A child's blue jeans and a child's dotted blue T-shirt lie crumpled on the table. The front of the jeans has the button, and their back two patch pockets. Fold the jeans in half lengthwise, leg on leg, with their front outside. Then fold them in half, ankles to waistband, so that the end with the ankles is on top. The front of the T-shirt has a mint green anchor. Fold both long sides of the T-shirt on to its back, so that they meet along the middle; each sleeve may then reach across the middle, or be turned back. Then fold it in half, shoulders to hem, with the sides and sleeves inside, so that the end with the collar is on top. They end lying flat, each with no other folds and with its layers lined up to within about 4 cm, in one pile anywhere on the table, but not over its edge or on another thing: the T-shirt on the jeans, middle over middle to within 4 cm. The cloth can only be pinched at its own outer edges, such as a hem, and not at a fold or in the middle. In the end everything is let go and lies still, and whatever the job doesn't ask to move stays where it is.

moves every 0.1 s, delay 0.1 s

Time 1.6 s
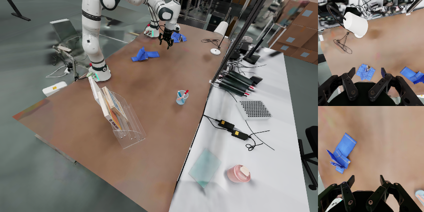C554 R523662542485599500584513448086e425564502 L631599653504600503438505422085e527554707

R433558603507453506500e498513540
R427558598507454506500e496514541
R431551581506460506500e494513537
R445539557505469505500e494510528
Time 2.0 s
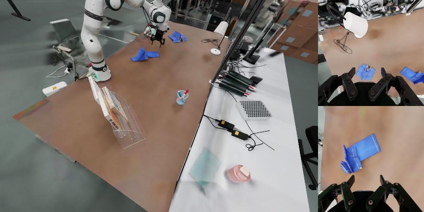C554 R499681577478597496598522497086e424569515 L631599653504600503438505422085e527554707

R466524533505479503500e496506516
R486511513504488502500e498501506
R498502502504495501500
R503499498504498500500
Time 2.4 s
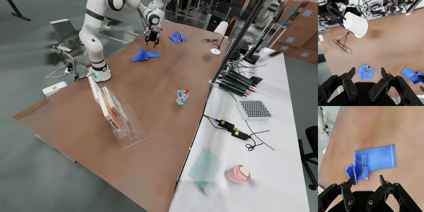C554 R490688586476597493596525513086e423571521 L631599653504600503438505422085e527554707

R503498498503499500500
R502498498503499500500
R501498499
R500498499
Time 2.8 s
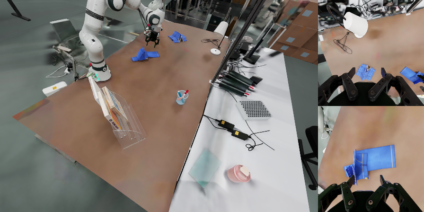C554 R491688586476597494596525515086e424571521 L631599653504600503438505422085e527554707

R499498498
R498498498
R497498498
R498498499
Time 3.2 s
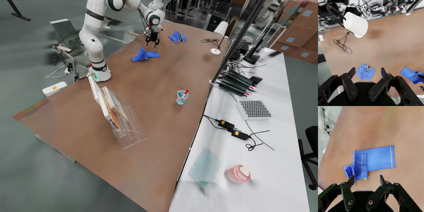C554 R491688585476597496596524516086e424571520 L631599653504600503438505422085e527554707

R498498499
hold
hold
hold
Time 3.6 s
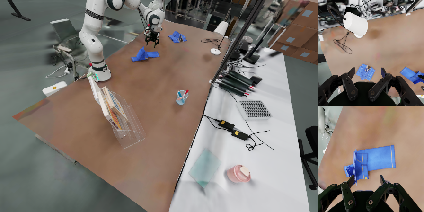C554 R491687585476597496596524516086e423570520 L631599653504600503438505422085e527554707

hold
hold
R494512499502501499460
R487524497504501499460
R480534495506502498460
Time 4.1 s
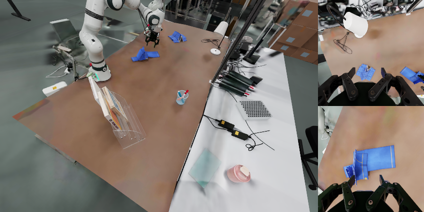C554 R490689585477597497596523515078e423570520 L631599653504600503438505422085e527554707

R476536493506502498460
R480525494505501499469
R484521495504500499479
R490517497504500499488
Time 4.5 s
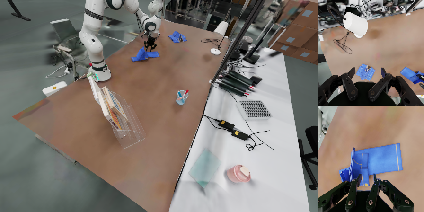C554 R485700584478598503597521515040e422569519 L631599653504600503438505422085e527554707

R492517499504500499500
R494515499504500500500
R496513500
R498512501
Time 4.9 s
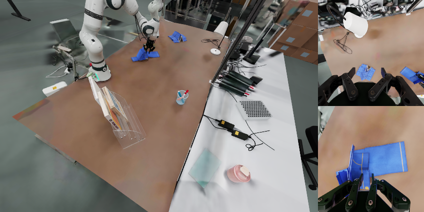C554 R483705582480598506597519515032e422569519 L631599653504600503438505422085e527554707

R500511503
R500512504
R501512505
R501513505
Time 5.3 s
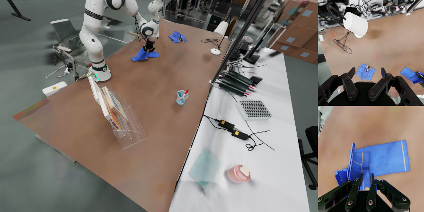C554 R482707582480598507597519515032e422569519 L631599653504600503438505422085e527554707

R502513505
R502511505
R501509505
R501507505
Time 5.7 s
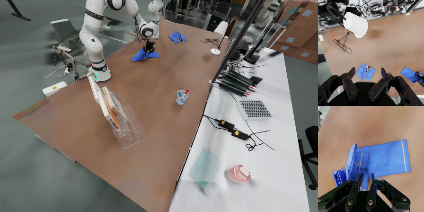C554 R482709582480598507597519515032e423570519 L631599653504600503438505422085e527554707

R501507506
R501506506
R501506505
R502506505
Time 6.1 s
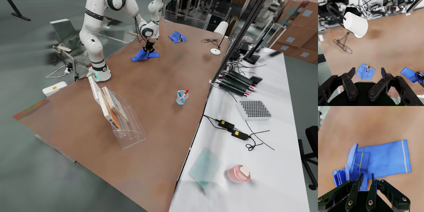C554 R482710582480598507597519515032e423570520 L631599653504600503438505422085e527554707

R503505504
R503503504
R502501503
hold
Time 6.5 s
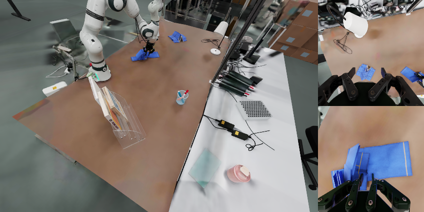C554 R482711583479597508597520515032e424571520 L631599653504600503438505422085e527554707

hold
hold
R499498499
R499499498
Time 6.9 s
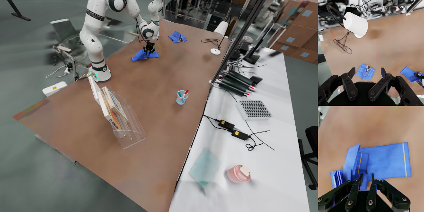C554 R483711583479597508597519516032e425572520 L631599653504600503438505422085e527554707

R499499498
R499499498
R499499498
R499499498
R499499499
R498499499499500500468
R498499500499500500468
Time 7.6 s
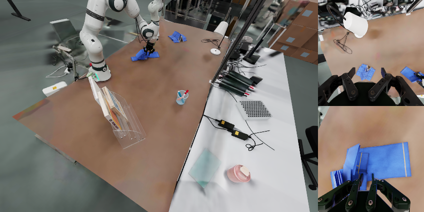C554 R483711583479597508597519515031e425572520 L631599653504600503438505422085e527554707

R499499500499500500470
R499499500499500500480
R499499500499500500488
R500498500499500499488
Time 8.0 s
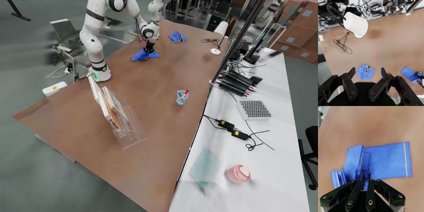C554 R483711583479597508597520516013e425572520 L631599653504600503438505422085e527554707

R500498500500501499488
hold
hold
hold
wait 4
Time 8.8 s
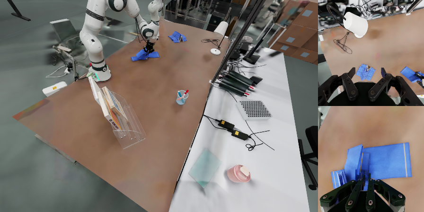C554 R483711583479597508597520515013e424571520 L631599653504600503438505422085e527554707

hold
hold
hold
hold
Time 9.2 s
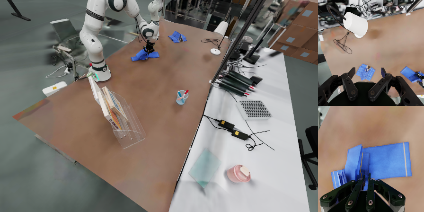C554 R483711583479597508597520515013e424571520 L631599653504600503438505422085e527554707

hold
hold
hold
hold
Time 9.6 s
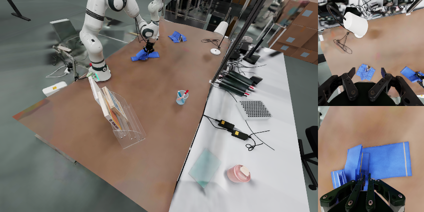C554 R482711583480598508597519515013e424571520 L631599653504600503438505422085e527554707

hold
R503476501
R505452501
R505430501499499499490
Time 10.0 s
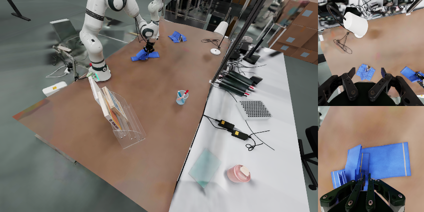C554 R483708584481598509597518514013e422569518 L631599653504600503438505422085e527554707

R504416500497499497490
R501412500496499495490
R497413500495499494490
R490417500494503494490
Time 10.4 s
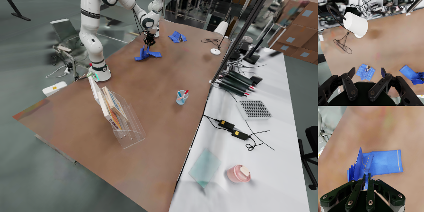C554 R485686585485599508598514514013e414562513 L631599653504600503438505422085e527554707

R486420501494507494490
R481422501493511494490
R478423501493512494490
R475423502494513494490
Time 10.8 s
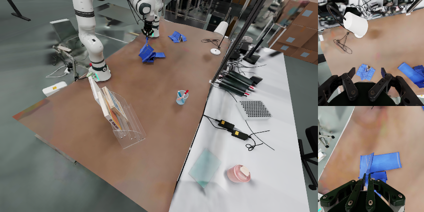C554 R480662587493600505600507506013e403555506 L631599653504600503438505422085e527554707

R473424503494513493490
R471425504495513495490
R469426505496513498490
R467427507496514499490
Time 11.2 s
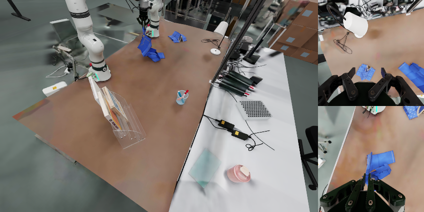C554 R471640589499600503600501493012e393551499 L631599653504600503438505422085e527554707

R468428509496514500490
R466430512497514500490
R465432515497513500490
R462435517497513500490
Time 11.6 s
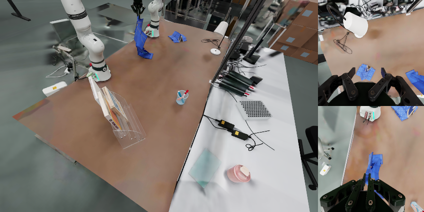C554 R459619592500600503598501478012e387550495 L631599653504600503438505422085e527554707

R459436520497513501490
R457438522497514501490
R456440524497514501490
R456441526497511501490
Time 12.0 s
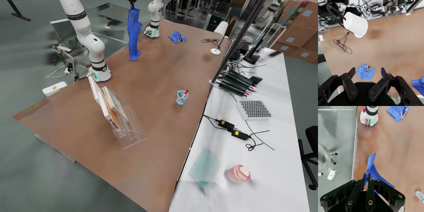C554 R443598598501600502593500464012e384550495 L631599653504600503438505422085e527554707

R456442528497509501490
R473460522497506501490
R491478516497503501490
R505493509497502502490
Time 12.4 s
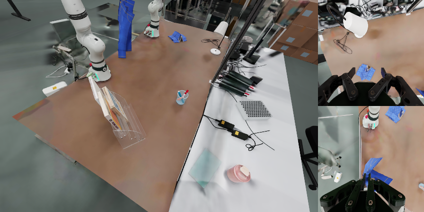C554 R430584603501600503591500458012e384550498 L631599653504600503438505422085e527554707

R511500505496501502490
R511501503496501501490
R509500502497500501490
R508497502
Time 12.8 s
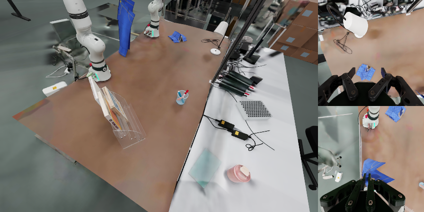C554 R430584604500600501590500457012e386551501 L631599653504600503438505422085e527554707

R505495502
R502494501
R500495501
R498497500
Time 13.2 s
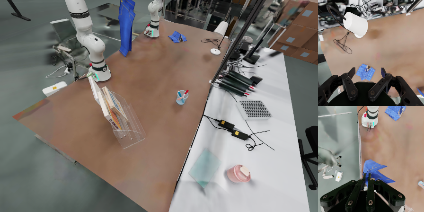C554 R432583605499600500590501456012e388552503 L631599653504600503438505422085e527554707

hold
hold
R500502499
R501502498
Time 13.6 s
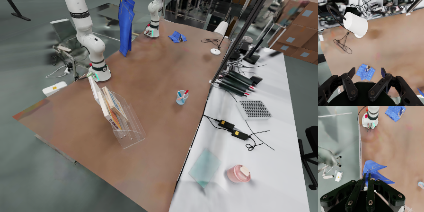C554 R432583605500600500590500457012e388552503 L631599653504600503438505422085e527554707

R501502498
R500502499
R500502499
R500502499
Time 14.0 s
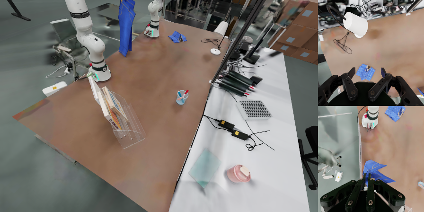C554 R432583605500600500590500456012e388552503 L631599653504600503438505422085e527554707

R500502499
hold
hold
hold
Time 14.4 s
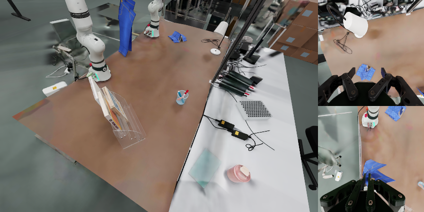C554 R432583605499600500590500457012e388552503 L631599653504600503438505422085e527554707

hold
hold
hold
hold
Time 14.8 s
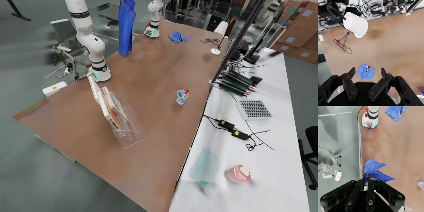C554 R432583605499600500590500457012e388552503 L631599653504600503438505422085e527554707

hold
hold
hold
hold
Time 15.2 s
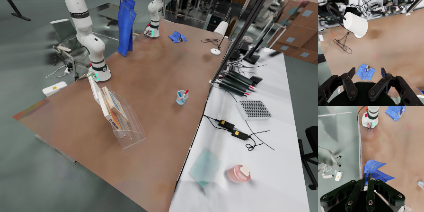C554 R432583605500600500590500457012e388551503 L631599653504600503438505422085e527554707

hold
hold
hold
hold
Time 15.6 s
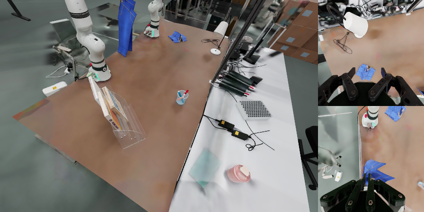C554 R432583605500600500590500457012e388551503 L631599653504600503438505422085e527554707

hold
hold
hold
hold
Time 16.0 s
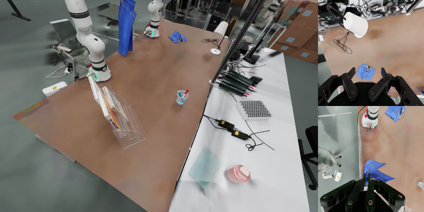C554 R432583605500600500590500457012e388551503 L631599653504600503438505422085e527554707

hold
hold
hold
hold
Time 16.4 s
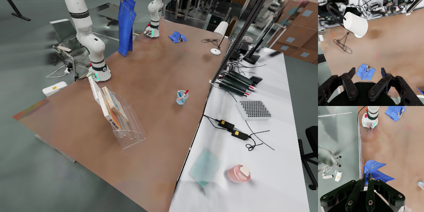C554 R432583605500600500590500457012e388551503 L631599653504600503438505422085e527554707

hold
hold
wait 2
R485500503498500500490
R472500507496500501490
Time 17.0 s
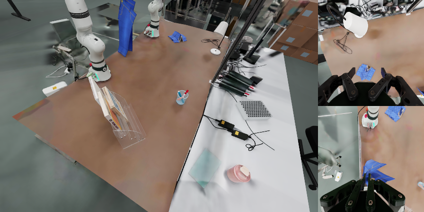C554 R432583605500600500590500457012e387551503 L631599653504600503438505422085e527554707

R459501509494498501490
R452501510493497501490
R452500510492497501490
R454499511492497501490
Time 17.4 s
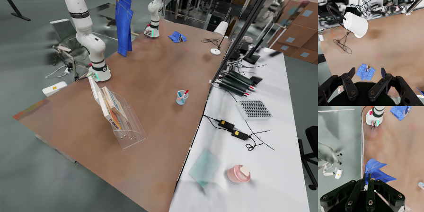C554 R421584607499600497592500461012e386552504 L631599653504600503438505422085e527554707

R457499511492497501490
R458499512491497502490
R459499513491497502490
R459499514491497502490
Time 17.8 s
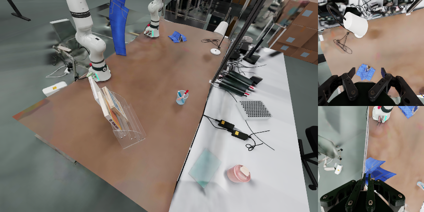C554 R404584610499600490595498468012e385553508 L631599653504600503438505422085e527554707

R459498515492497502490
R458498515492497502490
R458498515492497502490
R458498515493497502490
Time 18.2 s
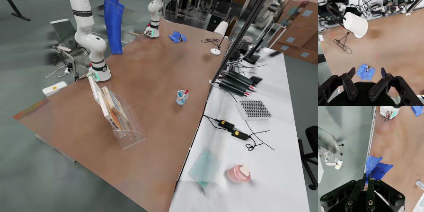C554 R392585613498599485597498474012e386555515 L631599653504600503438505422085e527554707

R458499516494497502490
R459499516496497502490
R460500517497497502490
R460500517497497502490
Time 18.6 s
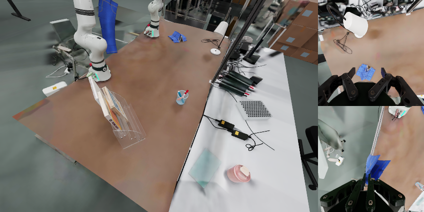C554 R377585617498598482598499482012e384559524 L631599653504600503438505422085e527554707

R463506517497497501490
R465513518498498502490
R474525515498499502490
R483535513
